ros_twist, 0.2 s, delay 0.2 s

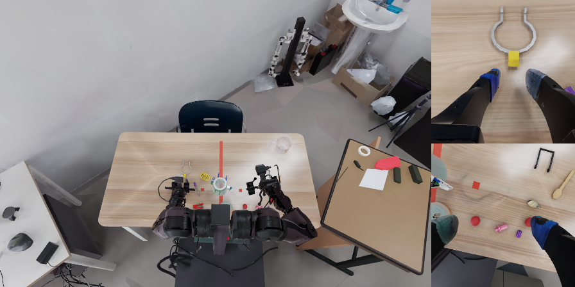R 258 -187 184, 40 11 -91, 25 -97 0, 81. L 343 220 23, 86 -5 -51, -5 -100 1, 29. Camera -195 22 1337, 51 1 -86, 2 -100 0

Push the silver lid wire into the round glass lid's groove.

right_twist: {linear: {x: 0.000, y: 0.000, z: 0.000}, angular: {x: 0.00, y: 0.00, z: 0.00}}
right_gripper: {position: 0.081}
left_twist: {linear: {x: 0.023, y: -0.002, z: -0.014}, angular: {x: 0.00, y: 0.00, z: 0.00}}
left_gripper: {position: 0.029}
